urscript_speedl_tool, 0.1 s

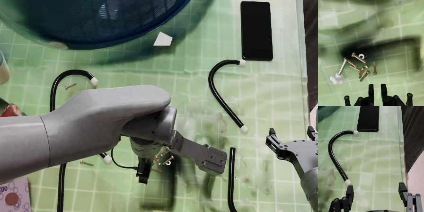R 267 850 298, -6 58 81, 100 2 6, 70. L -23 911 255, 0 100 1, -22 0 -98, 11. Camera 965, 0 92 39, 100 0 0

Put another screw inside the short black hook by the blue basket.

speedl(in_tool([0.000, 0.000, 0.000, 0.00, 0.00, 0.00]), a=5) # right
rq_move(0) # right
speedl(in_tool([-0.014, 0.001, 0.001, 0.00, 0.00, 0.00]), a=5) # left
rq_move(215) # left
